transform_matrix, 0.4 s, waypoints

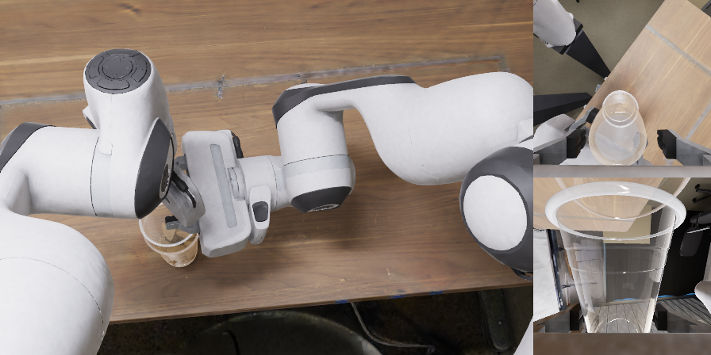R 416 144 234, -12 98 17, -99 -12 0, 70. L 419 157 279, -1 1 -100, 81 59 0, 78. Camera 4 39 1145, 43 -4 -90, -10 -99 0
right matrix: -0.024 -0.993 -0.118 0.416 0.168 -0.121 0.978 0.144 -0.985 0.004 0.170 0.234; gripper: 0.070
left matrix: -0.589 0.808 -0.007 0.419 0.808 0.589 0.015 0.157 0.016 0.003 -1.000 0.279; gripper: 0.078

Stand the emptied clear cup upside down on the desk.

right matrix: -0.030 -0.993 -0.118 0.416 0.171 -0.121 0.978 0.143 -0.985 0.010 0.174 0.235
left matrix: -0.607 0.794 -0.005 0.415 0.794 0.607 -0.005 0.155 -0.001 -0.007 -1.000 0.269
